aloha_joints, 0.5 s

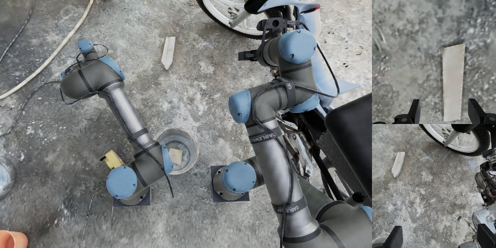R joints -73 -55 -110 -77 83 14, 379 -277 814, 50 1 -87, 2 -100 0, 88. L joints -61 -168 -59 -44 89 -96, 748 478 86, 0 0 -100, 82 57 0, 60. Camera -118 -3 1587, 32 -3 -95, -4 -100 1
[-1.067, -2.928, -1.033, -0.763, 1.549, -1.671, 0.69, -1.271, -0.953, -1.923, -1.351, 1.451, 0.241, 1.00]

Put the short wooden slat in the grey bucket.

[-1.061, -3.025, -0.890, -0.812, 1.551, -1.659, 0.68, -1.271, -0.953, -1.923, -1.351, 1.451, 0.241, 1.00]
